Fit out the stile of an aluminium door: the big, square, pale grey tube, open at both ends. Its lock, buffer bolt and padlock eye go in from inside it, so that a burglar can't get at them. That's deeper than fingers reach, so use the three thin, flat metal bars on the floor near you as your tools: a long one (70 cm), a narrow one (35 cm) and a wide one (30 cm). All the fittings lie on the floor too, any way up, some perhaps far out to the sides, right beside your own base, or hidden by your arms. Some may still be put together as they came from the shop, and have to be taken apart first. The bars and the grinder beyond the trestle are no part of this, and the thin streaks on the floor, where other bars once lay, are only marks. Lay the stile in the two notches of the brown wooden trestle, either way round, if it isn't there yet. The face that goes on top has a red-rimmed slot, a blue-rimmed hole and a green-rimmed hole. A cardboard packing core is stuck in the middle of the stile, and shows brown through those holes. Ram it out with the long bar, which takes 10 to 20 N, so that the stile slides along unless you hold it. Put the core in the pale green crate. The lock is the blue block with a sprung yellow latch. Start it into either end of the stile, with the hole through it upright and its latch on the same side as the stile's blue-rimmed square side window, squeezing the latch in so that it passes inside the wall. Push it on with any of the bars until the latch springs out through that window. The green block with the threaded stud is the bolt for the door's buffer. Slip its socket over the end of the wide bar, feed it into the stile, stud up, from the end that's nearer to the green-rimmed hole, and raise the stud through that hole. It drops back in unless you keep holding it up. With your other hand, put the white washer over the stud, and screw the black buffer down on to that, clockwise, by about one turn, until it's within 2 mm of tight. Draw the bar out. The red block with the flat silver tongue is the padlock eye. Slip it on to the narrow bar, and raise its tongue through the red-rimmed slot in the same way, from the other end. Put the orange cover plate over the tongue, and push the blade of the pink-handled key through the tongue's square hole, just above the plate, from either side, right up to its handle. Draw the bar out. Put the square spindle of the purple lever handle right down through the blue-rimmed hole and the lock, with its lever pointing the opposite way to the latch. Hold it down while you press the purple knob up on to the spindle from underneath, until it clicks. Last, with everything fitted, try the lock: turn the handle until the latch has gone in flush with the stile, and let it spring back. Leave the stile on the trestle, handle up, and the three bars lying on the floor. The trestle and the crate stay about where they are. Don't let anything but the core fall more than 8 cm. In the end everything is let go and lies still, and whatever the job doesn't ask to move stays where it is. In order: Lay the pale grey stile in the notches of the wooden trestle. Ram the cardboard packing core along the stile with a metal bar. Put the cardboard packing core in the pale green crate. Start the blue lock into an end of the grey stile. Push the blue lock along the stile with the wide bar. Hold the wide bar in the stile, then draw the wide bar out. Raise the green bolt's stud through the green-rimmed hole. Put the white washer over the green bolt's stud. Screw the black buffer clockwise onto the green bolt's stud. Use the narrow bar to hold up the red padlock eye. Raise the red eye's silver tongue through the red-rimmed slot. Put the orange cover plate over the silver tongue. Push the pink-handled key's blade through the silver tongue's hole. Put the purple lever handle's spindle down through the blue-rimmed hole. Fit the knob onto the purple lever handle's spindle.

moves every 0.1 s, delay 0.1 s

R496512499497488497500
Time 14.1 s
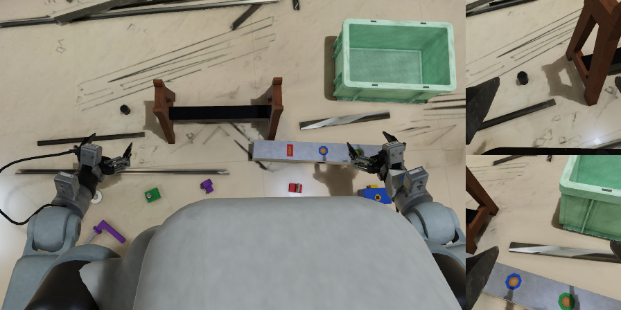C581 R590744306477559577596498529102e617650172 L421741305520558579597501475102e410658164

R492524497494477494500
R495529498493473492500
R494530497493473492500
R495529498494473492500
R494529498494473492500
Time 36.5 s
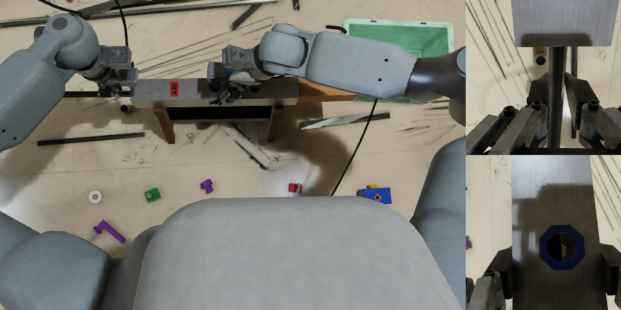C581 R487739334449586499498501600059e602641300 L426737333500600500501500400015e378644258

R503504500 L507499499e500491508
R503504500 L502499500
R503504500
R503504500
R503504500
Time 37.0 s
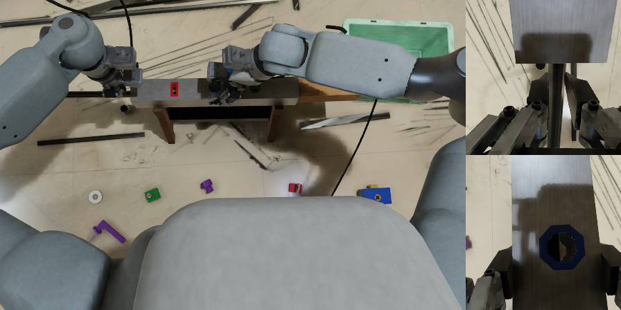C581 R487739334449586499498501600059e602641300 L428737333500600500500500400015e378642259

R503504500
R503504500
R503504500
R503504500
R503504500
R503504500
R503504500
R503504500
R503504500
R503504500500500500526
R503504500500500500526
R503504500499501499523
R503503497499500499507
R502503497
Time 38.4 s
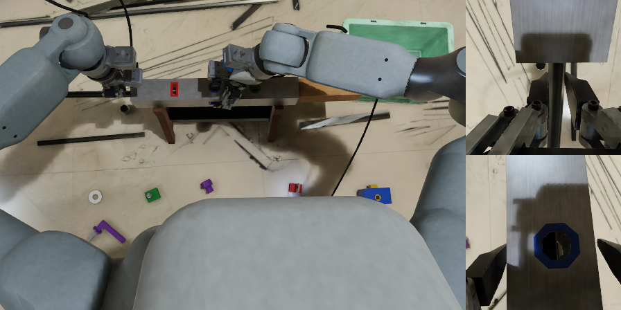C581 R487739335449586499499500600084e603640300 L428737333500600500501500400015e378642259

R501503497
R501503496
R502503496
R511487496 L477500501
R520472496 L453500502
R529466499499500498500 L437501503
R532468498499500497500 L439501501
R545479500499499492518e517461495 L438501501
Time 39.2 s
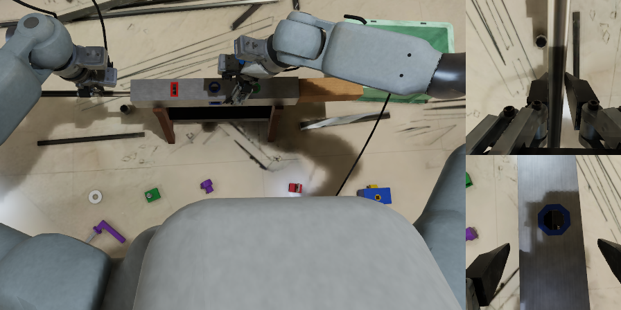C581 R494730335450587498498501600084e608635298 L414737333501600501500501400015e374638254

R556490500498498487518e511457498 L434502502
R562496501499498484513 L433502502
R563497500501499484500 L433501501
R562496496502499485500 L433501501
R561495493503500485500 L432501501
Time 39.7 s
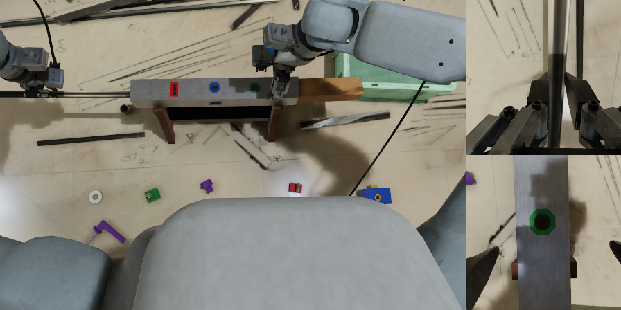C581 R523723337472596498496501600101e615615295 L379737332501600500499500400015e371633247

R557495491501501485500e504456492 L432502501
R554494490500501486500 L432502501
R546494493499501488500 L434507498
R536496493497501491500e492469499 L436510495
R523498494498501494500e490476502 L448523484
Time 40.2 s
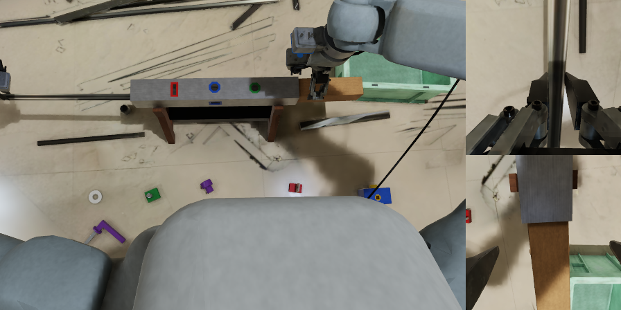C581 R548720336494600501497499600101e617598292 L347739331501600501499501400015e372634248

R516499497499501496500 L461533476
R509500496 L482546464
R505501496 L495552459
R503502496499500499500e487483505 L502555455
R503502496e483479507 L503554455
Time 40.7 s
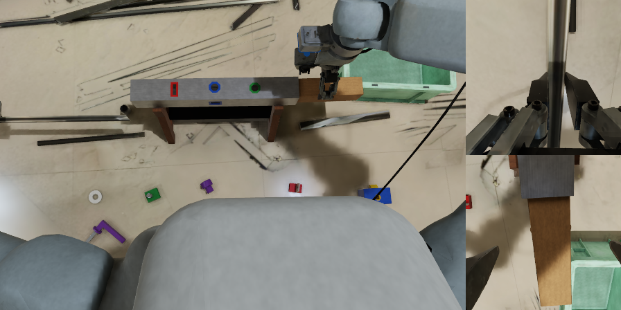C581 R553719336498600500498500600101e614591292 L335758318500600502501502400015e373639247

R506501498 L503553455
R505502497 L504553455
R502502496e487487504 L504552457
R501502497e483483505 L503550459e509527493
R504501499 L501540472e511527497
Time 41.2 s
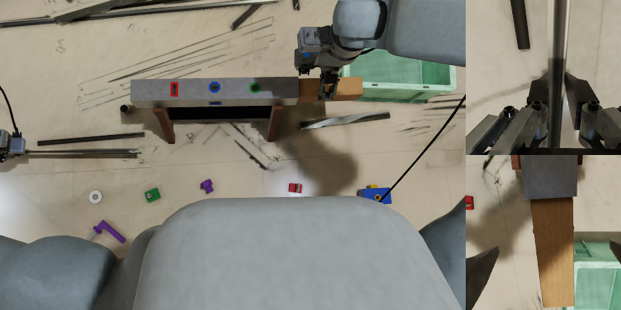C581 R554719335499600500498500600101e608583293 L337784299500600502500502400015e374646243

R503501498 L501531484
R502501498e486488504 L499521494
R501501498e481484505 L498516494
R505500499 L498511496
R504501498 L499507497
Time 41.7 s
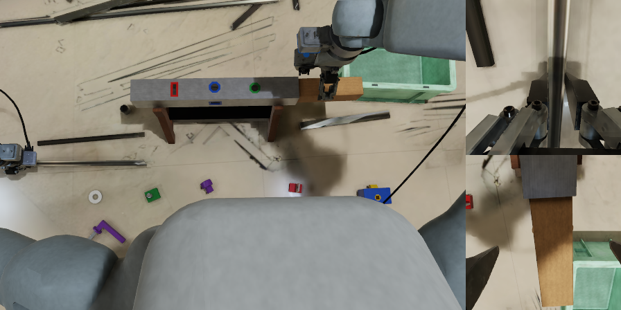C581 R554719335499600500498500600101e602578295 L338796293500600501501501400015e379656245

R501501498e491494503 L500504499
R501501498e491494503 L501502499
R503501499 L502501499
R502502498 L502501499
R501501498 L501501499
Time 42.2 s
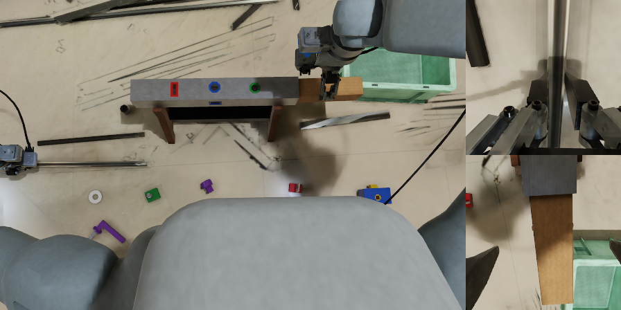C581 R554719335499600500498500600101e599575295 L337797293500600501501501400015e380658246

R501501498
R501501498
R501501498
R501501498
R501501498
R501501498
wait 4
L501500500499500500518
L501500500499500500518
L500500501500500500515
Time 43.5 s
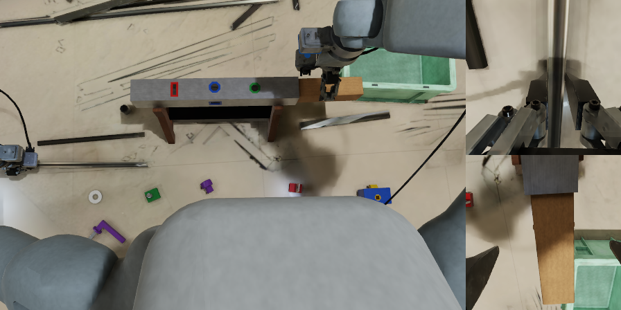C581 R555719335500600499498501600101e600575295 L338798293501600500501500400022e381658246

L498500500500500501505
hold
hold
hold
R499515501500499500473 L499491499
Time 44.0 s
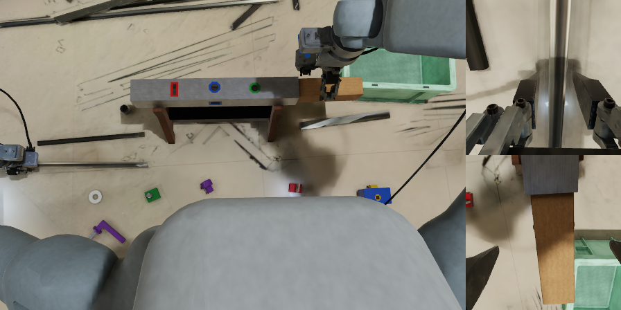C581 R555719335500600499498501600101e599576295 L338798293500600500501500400032e380658246

R499528502500498501473 L499484499
R500530503499498501481 L499482499
R501517503500499500495e487506510 L502491499
R500513503e486502509 L503494499
R501514502 L501493498
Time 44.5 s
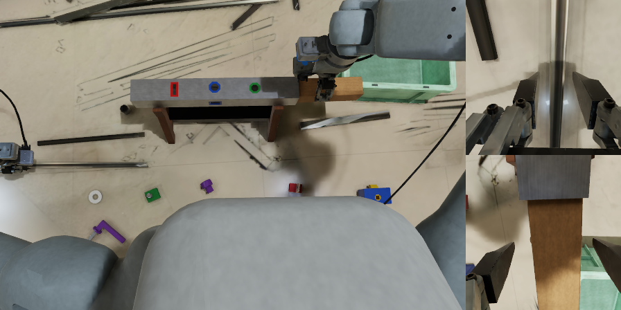C581 R554729335498600499496501600075e597582300 L338792293500600500500500400032e377652243

R501515501 L498492499
R500513501 L499494499
R499510502 L500495499
R499508502e490502506 L500496499
R499507502e488501506 L499496498
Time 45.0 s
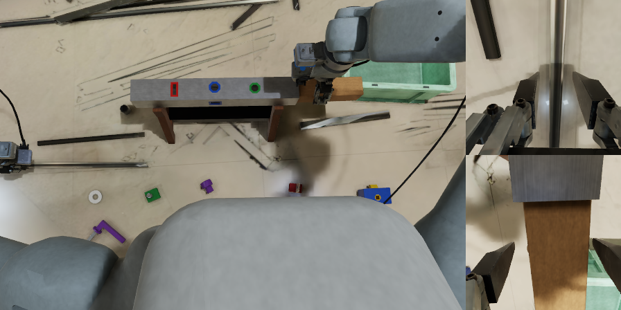C581 R555735335499600499496501600075e595585302 L338789293500600500500500400032e375650241

R501505503 L499497498
R501503503 L498495498
R500501502 L499493499
R500500502500500500460 L499495499
R499500502500500500460
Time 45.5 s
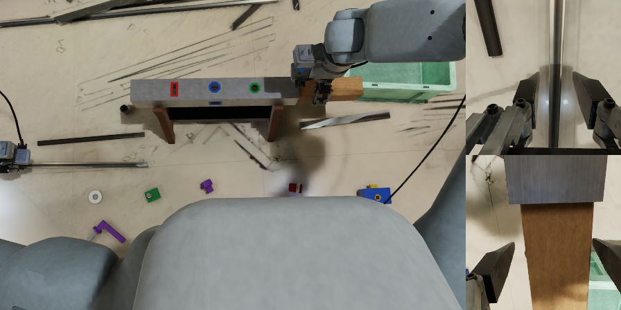C581 R554737335499600499496501600075e592585303 L338787293500600500500500400032e374648240

R499500502500500500460
R499500501500500500460 L499500498
R499500501500500500460
R499500501500500500460
hold
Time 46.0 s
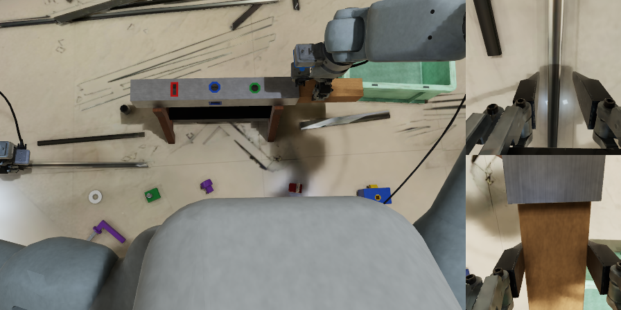C581 R554737335499600499496501600051e593585303 L338786293500600500500500400032e374647240

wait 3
R517500500
R534500500
R548501498
R547500499
R546500502501501499490
R547499505502501499490e527502483
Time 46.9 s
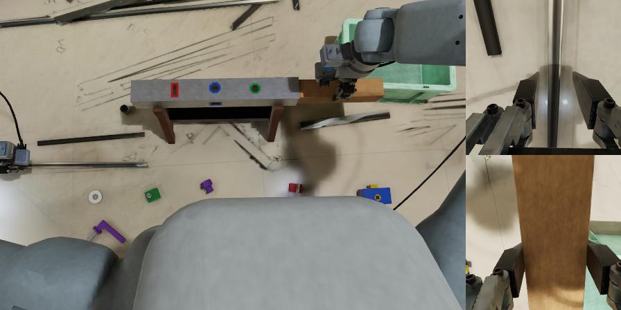C581 R571738336498600498496501600051e600584299 L338786293500600500501500400032e374647240

R552502521508502499490e531508481
R556505537513503499490
R557507544514503499490
R555508546515503498490
R555509548516503498490e523525488
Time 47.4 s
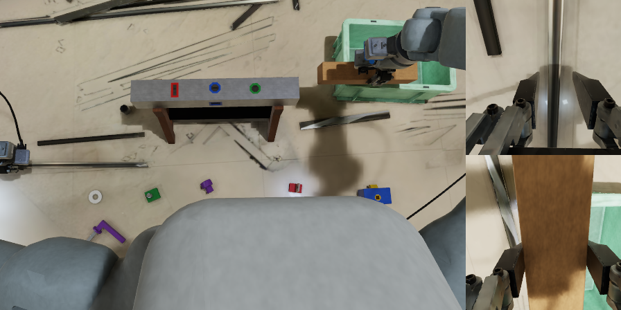C581 R596740352499599517498483599051e612589293 L338786293500600500501500400032e374647240

R554509547516503498490e523530488
R553509548516504499490
R551508549516504499490
R543517538513503499490
R533527526509502499490
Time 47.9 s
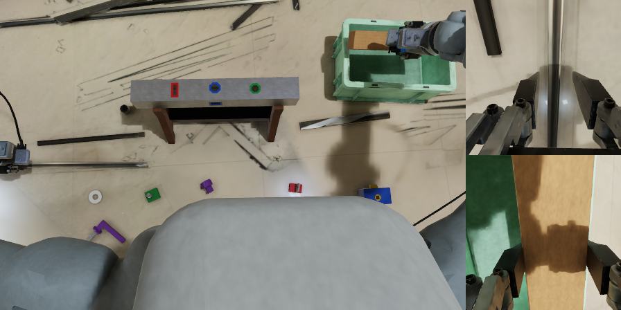C581 R618744375501591541502459591051e620602290 L338786293500600500501500400032e374647240

R518536512504501499490
R509538506e495539505
R502536503e495537503
R502534502
R501534502
